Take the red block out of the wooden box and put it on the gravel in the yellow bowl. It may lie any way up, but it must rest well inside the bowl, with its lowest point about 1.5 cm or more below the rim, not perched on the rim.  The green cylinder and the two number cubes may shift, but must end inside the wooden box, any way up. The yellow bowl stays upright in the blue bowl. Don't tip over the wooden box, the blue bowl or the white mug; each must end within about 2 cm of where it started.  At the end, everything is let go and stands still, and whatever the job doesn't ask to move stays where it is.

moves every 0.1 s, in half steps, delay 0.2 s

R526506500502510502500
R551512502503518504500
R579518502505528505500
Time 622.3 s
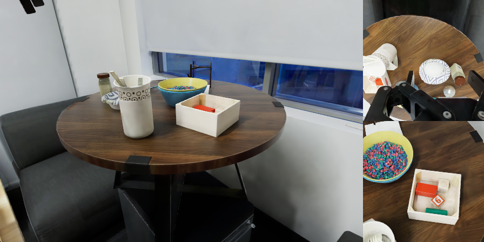C525 R412496394522597507429510570088e353444279

R598522503505534505500
R595522501505534505500
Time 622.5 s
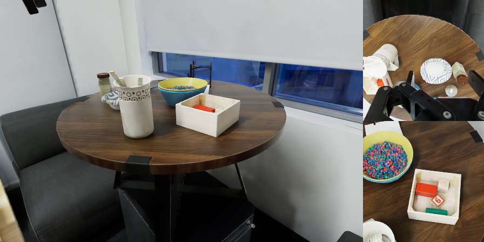C525 R416497395521598507433509574088e353443281

R597524501505536503500
R597522501505538503500
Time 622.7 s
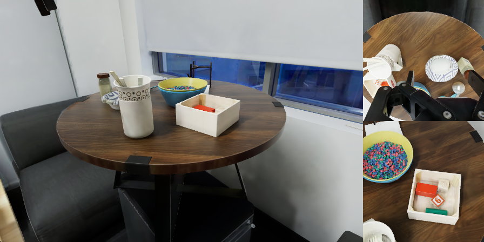C525 R424498395519598507439506579088e354441284

R591520502505536503500
R593518501505536503494
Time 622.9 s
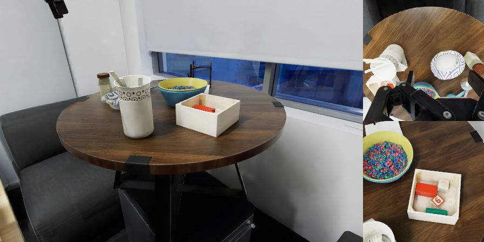C525 R430501395518598507447504584088e355439288

R598518503505538503494
R594514503505536503500
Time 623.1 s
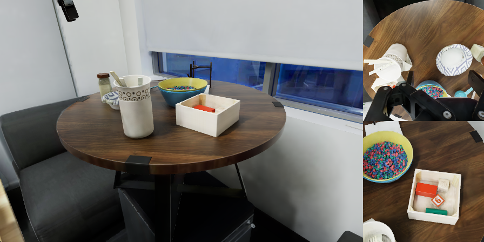C525 R436503395518598507454502589087e356438291

R596514505505536503494
R598514507503536506494
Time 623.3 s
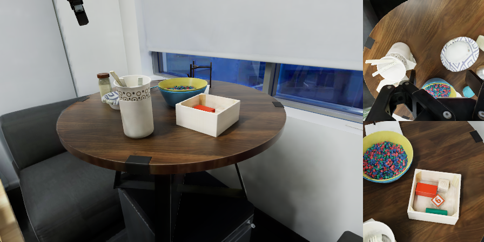C525 R443505395517598507462500593082e358436295

R594514505503534506500
R598516507503536506495
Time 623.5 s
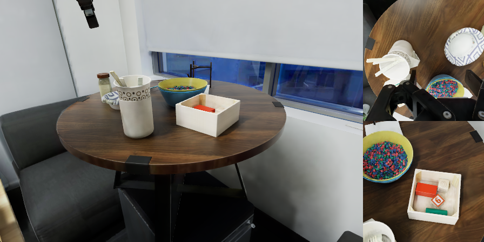C525 R449507395516598507470498596075e361434299

R602518506505538505495
R596518507503536504500
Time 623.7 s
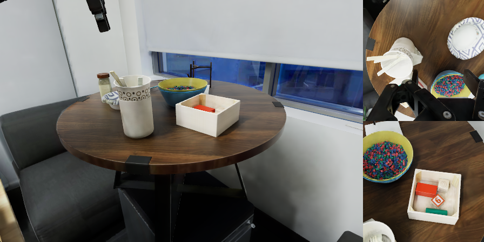C525 R455508395515599507479496598074e364433302

R598520505503536504494
R598522507503536504494
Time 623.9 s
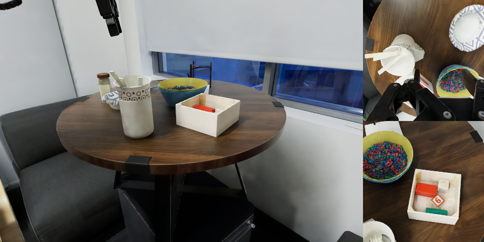C525 R462510395514599507488494599070e368431306

R594520507503534506495
R598524507505536505494
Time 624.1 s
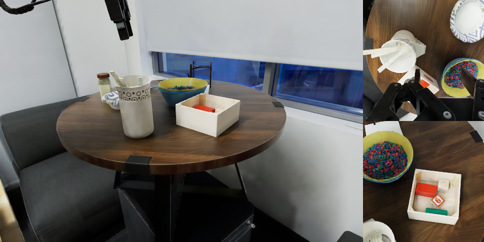C525 R468512395514599507496493600064e372430309

R600526506505538505494
R596526505503536506494
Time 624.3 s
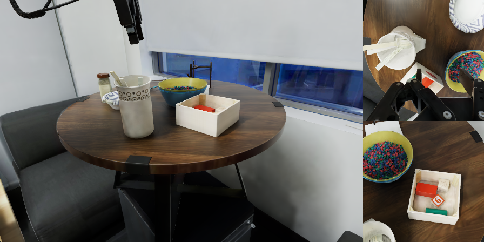C525 R475515396513599508505492600064e377430312

R596530505503536506494
R598532505503536506494
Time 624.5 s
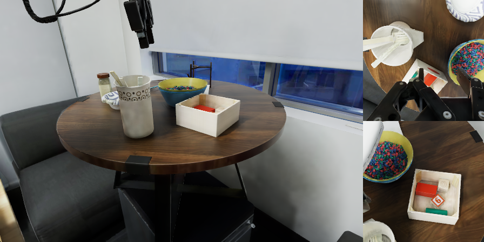C525 R481517396512599508514490598058e382429315

R594532505503534504500
R594536505505536503500
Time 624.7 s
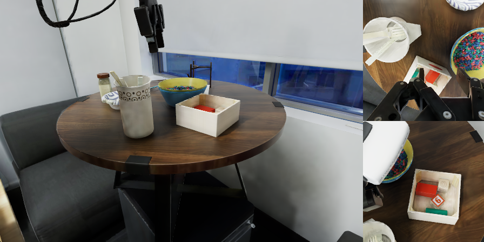C525 R487520396511599508523489597052e388429317

R594540505505536505500
R588540504503534506500
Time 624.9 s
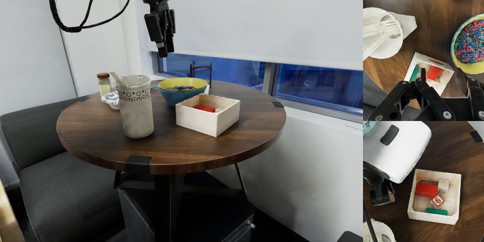C525 R493523396511599509531488594052e393430320

R588546504503536506500
R582550505503536504500
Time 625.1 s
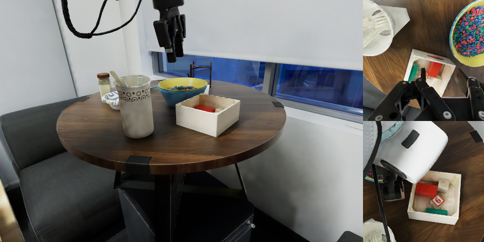C525 R499527396510599510539487591052e398430322

R576548504503532504500
R559536503502526502500
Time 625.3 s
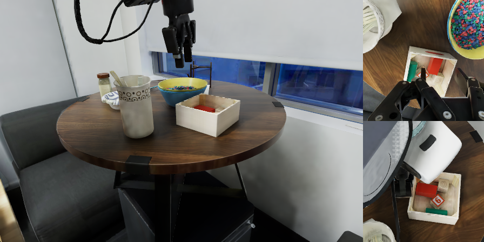C525 R504530397509599510548487587052e404432324

R547532503502520502500
R536526500500516502500
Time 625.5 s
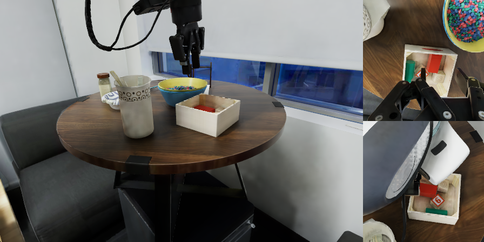C525 R508535397509599511553487583052e408433325

R530524499500514500500
R528520500500512500500
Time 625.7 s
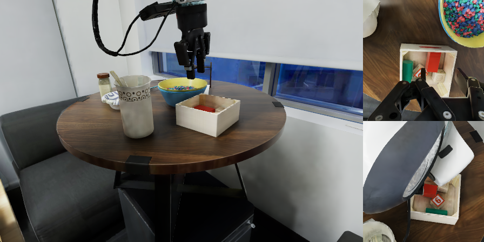C525 R510537397508599511557486581052e411434326

R526518498500510500500
R524514496500508500500
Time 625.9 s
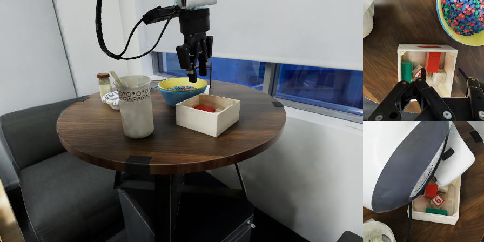C525 R511539397508599511559486580052e412435327

R522512497500508500500
R522512497500508500500
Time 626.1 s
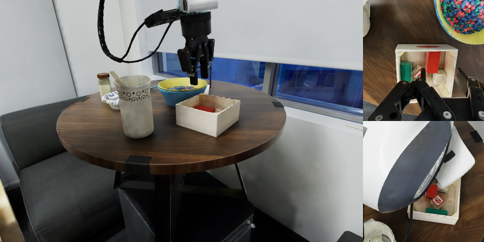C525 R512541397508599511560486579052e414435327

R520512499500508500500
R518508499500506498500
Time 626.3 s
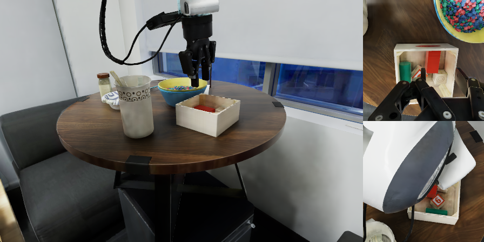C525 R513542397508599511561486578052e415436328

R516502497
R514498496
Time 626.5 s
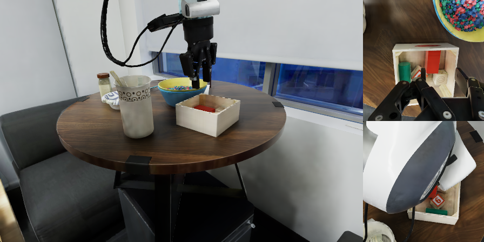C525 R513543397508599512562486577052e415436328

R512496496
R512496496
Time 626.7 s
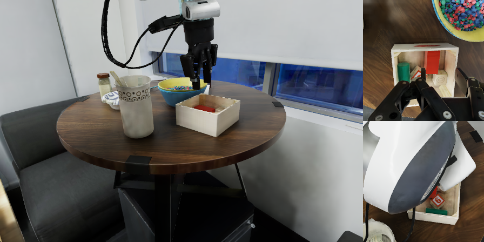C525 R514544398508599512562486577052e416436328

R512496496
R512496496
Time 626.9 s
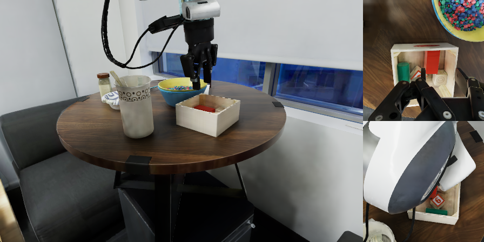C525 R514544398508599512562486577052e416436328

R508498497
R504500497
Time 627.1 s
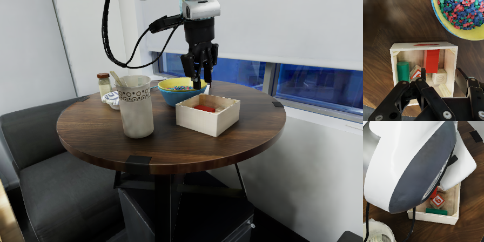C525 R515543397509599511563486577052e416436328

hold
hold
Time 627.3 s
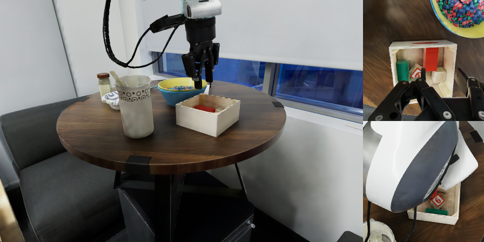C525 R515543397509599511563485576052e416436328

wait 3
R496528499498504502500
R494556499498508502500
R494556499500506500500
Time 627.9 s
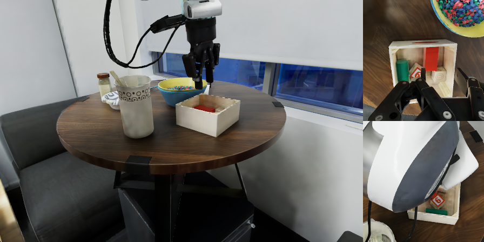C525 R515544397509599511563486576052e417436328

R496564503
R497562505
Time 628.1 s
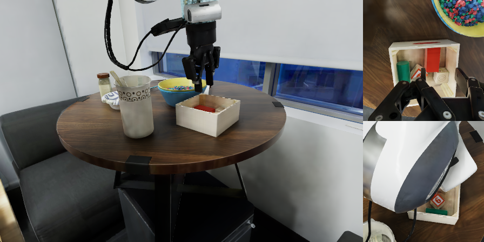C525 R515548397508599510565487575052e418437329

R497556505
R495546505
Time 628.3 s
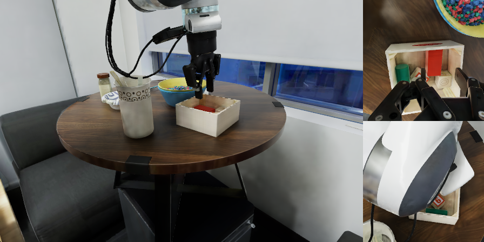C525 R516552397508599510565487574052e420438330

R495540505
R494532503
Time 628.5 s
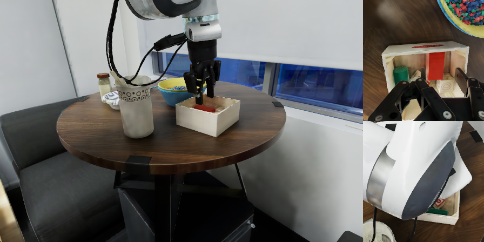C525 R516556397508599510565487574052e422440331

R492528503
R492524503
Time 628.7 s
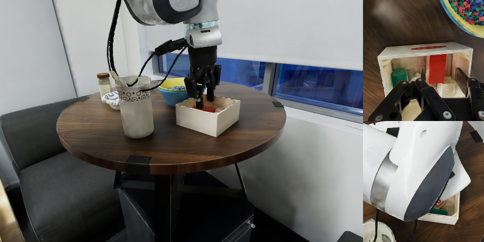C525 R517559398508599510566487574052e423440331

R492522503
R492522503
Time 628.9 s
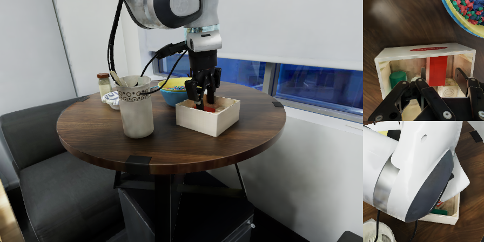C525 R517561398508599510565487574052e424441332

R494522501
R494518501
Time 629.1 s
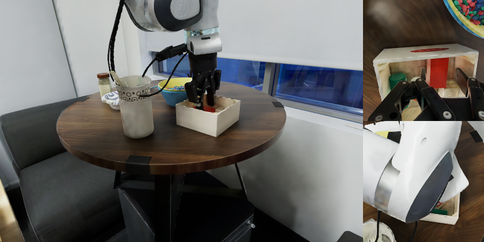C525 R517562398508599510565487574052e425442332

R492512501
R492506501
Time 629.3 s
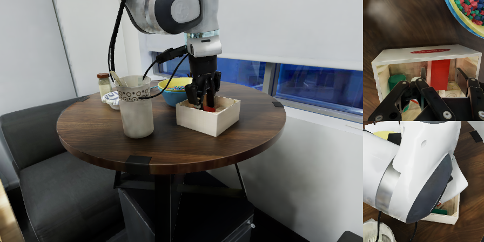C525 R517564398508599511565487574052e426442332

R492502499
R492502499
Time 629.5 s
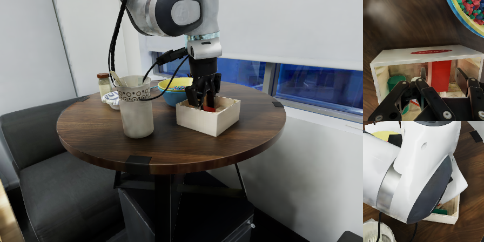C525 R517564398508599511565487574052e426442332

R492502499
R492500499
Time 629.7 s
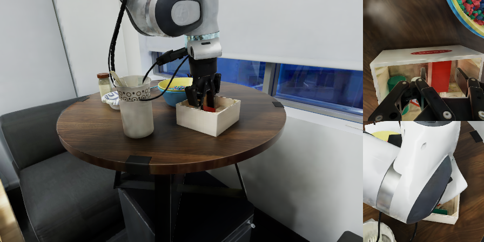C525 R517564398508599511565487574052e426442333

R491500497
R491498495
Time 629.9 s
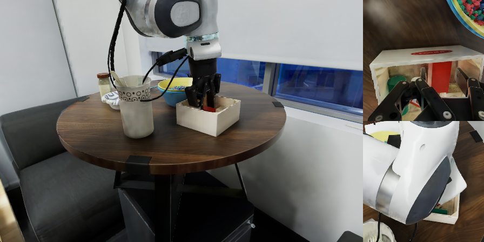C525 R517564399509599511565486574052e426442333

R493498495
R495496497
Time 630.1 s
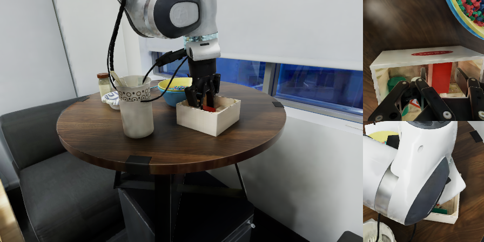C525 R516565399509599511565486574052e426442333

R499494496
R500494498
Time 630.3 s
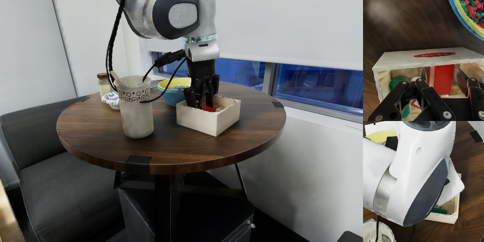C525 R516565398509599511565486574052e425442333

R500494498
R500498500
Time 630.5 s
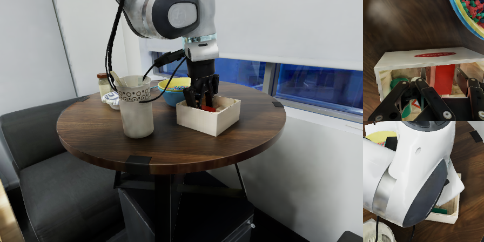C525 R516565398509599511565486574052e425442333

hold
hold
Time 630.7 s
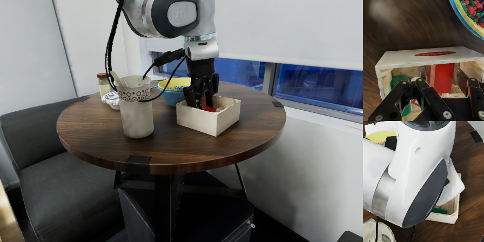C525 R516564398510599511565486574052e425442333

hold
R500502500500500502460
R500502500500500502460
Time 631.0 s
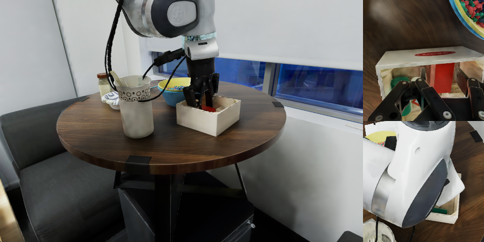C525 R516564398510599511565486574052e425442332

R500502500500500502460
R500502500500500502461
